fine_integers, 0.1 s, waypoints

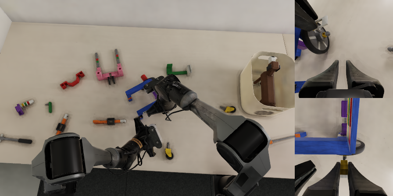R 269 -61 90, 2 -7 -100, 54 -84 7, 11. L 200 -16 39, 63 -44 -64, -77 -43 -47, 12. Camera -3 0 878, 37 2 -93, 6 -100 0
26924,-6078,8990,29473,8675,74,1121,20023,-1603,3948,-22813,16699,-13213,1196

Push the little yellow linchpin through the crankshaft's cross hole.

26938,-6083,8626,29605,8548,141,0,20027,-1634,4006,-22754,16716,-13197,1210
